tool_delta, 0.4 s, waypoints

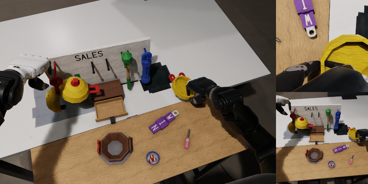R 206 791 432, -34 94 -3, -35 -10 93, 6, tips -30 93 168, -32 127 174, -32 98 117, -52 101 114, -69 103 109. L -275 577 380, 0 98 19, 10 -18 98, 33, tips -7 85 173, -7 138 185, 6 98 122, 25 101 123, 44 103 122. Camera 862, 0 87 50, 100 0 0

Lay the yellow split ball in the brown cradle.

R458515513501475520494i500500500 L515511517522502475499t500501500i500499500
